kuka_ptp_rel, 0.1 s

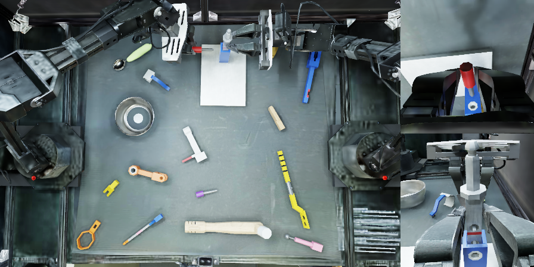R joints -59 27 29 118 74 -151, 304 -69 141, 0 100 2, 100 0 0, 16. L joints 42 28 -11 -16 60 -124, 307 35 86, -4 -31 -95, 99 -15 1, 15. Camera 1 -7 855, 8 2 -100, 0 -100 -2

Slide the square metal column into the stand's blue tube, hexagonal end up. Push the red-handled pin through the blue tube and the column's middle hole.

R: PTP_REL {A1 0.10, A2 0.34, A3 -0.02, A4 0.32, A5 0.31, A6 -0.53}
R: GRIP(0.0)
L: GRIP(0.0)
